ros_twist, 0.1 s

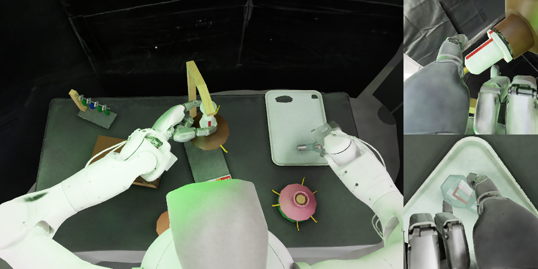R 482 -422 33, 0 -34 -94, -100 -2 0, 42, tips -51 -70 199, -50 -124 200, -26 -78 97, -6 -80 91, 13 -86 81. L 455 5 327, 10 -90 -42, 96 20 -19, 59, tips -53 64 198, -52 134 198, -25 79 97, -4 81 92, 15 86 82. Camera 48 38 1169, 40 -2 -92, -3 -100 0

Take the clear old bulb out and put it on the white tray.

right_twist: {linear: {x: -0.003, y: 0.000, z: -0.003}, angular: {x: 0.00, y: 0.00, z: 0.00}}
right_gripper: {position: 0.030}
right_thumb: {thumb_x: 0.000, thumb_y: 0.000, thumb_z: 0.000}
right_index: {index_x: 0.000, index_y: 0.000, index_z: 0.000}
right_middle: {middle_x: 0.000, middle_y: 0.000, middle_z: 0.000}
right_ring: {ring_x: 0.000, ring_y: 0.000, ring_z: 0.000}
right_little: {little_x: 0.000, little_y: 0.000, little_z: 0.000}
left_twist: {linear: {x: 0.000, y: 0.000, z: 0.000}, angular: {x: 0.00, y: 0.00, z: 0.00}}
left_gripper: {position: 0.062}
left_thumb: {thumb_x: 0.000, thumb_y: 0.000, thumb_z: 0.000}
left_index: {index_x: 0.000, index_y: 0.000, index_z: 0.000}
left_middle: {middle_x: 0.000, middle_y: 0.000, middle_z: 0.000}
left_ring: {ring_x: 0.000, ring_y: 0.000, ring_z: 0.000}
left_little: {little_x: 0.000, little_y: 0.000, little_z: 0.000}
